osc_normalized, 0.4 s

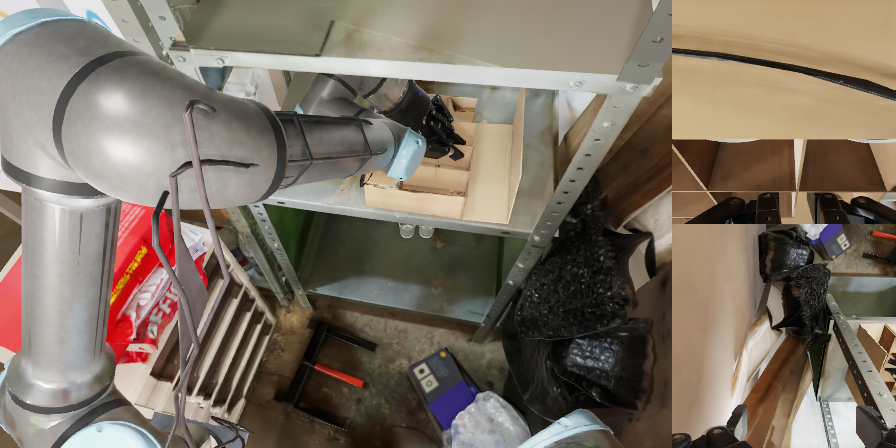R 376 -370 425, 50 0 -87, 0 100 0, 87. L 630 -46 60, -3 -71 -71, 100 -3 -1, 26. Camera 72 -1 751, 46 19 -87, 20 -97 -11

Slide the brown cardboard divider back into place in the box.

[0.000, 0.000, 0.000, 0.000, 0.000, 0.000, -1.00, 0.000, 0.059, 0.094, -0.083, 0.002, 0.004, 0.40]
